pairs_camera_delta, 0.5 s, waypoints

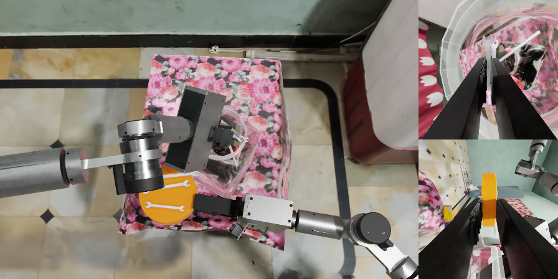R -15 123 697, -98 -16 10, -4 -32 -95, 19. L 27 -20 753, 42 -2 91, -28 95 15, 5. Camera 917, -3 -31 -95

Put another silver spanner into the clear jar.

R: position x=+0 y=-1 z=+1 rotation rx=-0.2 ry=+0.1 rz=+0.2 grip=-19 | L: position x=+8 y=-1 z=+14 rotation rx=+1.2 ry=-4.7 rz=+13.3 grip=-3
